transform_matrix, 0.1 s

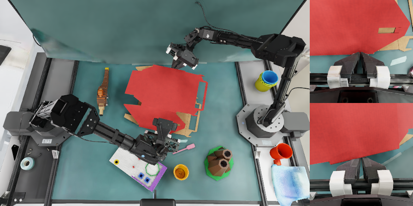R 256 -79 91, -26 48 -84, 34 86 38, 0. L -42 -33 14, 65 -18 -74, -28 -96 -1, 0. Camera -304 -1 906, 42 1 -91, 0 -100 -1
right matrix: -0.904 0.343 -0.256 0.256 0.191 0.859 0.475 -0.079 0.383 0.381 -0.842 0.091; gripper: 0.000
left matrix: 0.711 -0.276 0.647 -0.042 -0.207 -0.961 -0.182 -0.033 0.672 -0.005 -0.740 0.014; gripper: 0.000

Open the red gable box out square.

right matrix: -0.907 0.335 -0.255 0.257 0.182 0.858 0.480 -0.078 0.380 0.389 -0.839 0.099
left matrix: 0.726 -0.225 0.650 -0.019 -0.165 -0.974 -0.153 -0.032 0.667 0.004 -0.745 0.022
